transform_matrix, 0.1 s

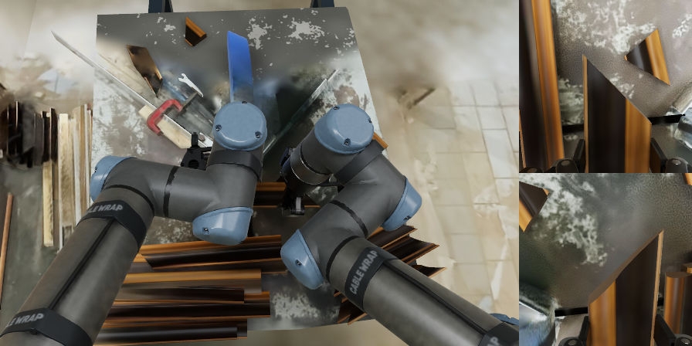R 436 -57 125, 1 21 -98, -100 7 0, 56. L 441 34 126, 1 1 -100, 100 -5 1, 56. Camera 171 52 939, 36 -8 -93, -8 -100 5
right matrix: -0.065 -0.998 0.013 0.436 -0.975 0.066 0.210 -0.057 -0.210 0.001 -0.978 0.125; gripper: 0.056
left matrix: 0.048 0.999 0.008 0.441 0.999 -0.048 0.005 0.034 0.005 0.007 -1.000 0.126; gripper: 0.056

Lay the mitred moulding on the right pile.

right matrix: -0.066 -0.998 0.013 0.436 -0.976 0.067 0.209 -0.057 -0.209 0.001 -0.978 0.125; gripper: 0.016
left matrix: 0.049 0.999 0.007 0.441 0.999 -0.049 0.004 0.034 0.005 0.006 -1.000 0.126; gripper: 0.022
